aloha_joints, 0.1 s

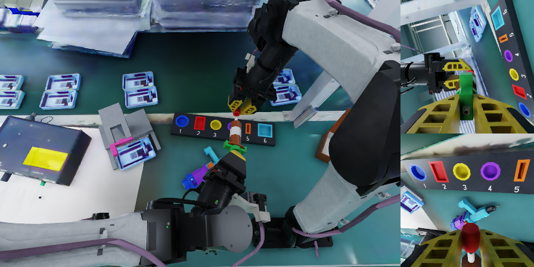R joints 12 107 91 -83 -22 23, 293 -103 142, -22 34 -91, -26 -92 -28, 17. L joints -86 74 29 17 -55 80, 155 -74 169, 85 -46 -27, -12 32 -94, 12. Camera 22 2 590, 41 -1 -91, -2 -100 0
[-1.509, 1.295, 0.512, 0.294, -0.953, 1.389, 0.12, 0.213, 1.873, 1.591, -1.449, -0.392, 0.408, 0.18]

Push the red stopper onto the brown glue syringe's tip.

[-1.509, 1.295, 0.512, 0.295, -0.953, 1.389, 0.00, 0.212, 1.854, 1.575, -1.446, -0.390, 0.421, 0.00]
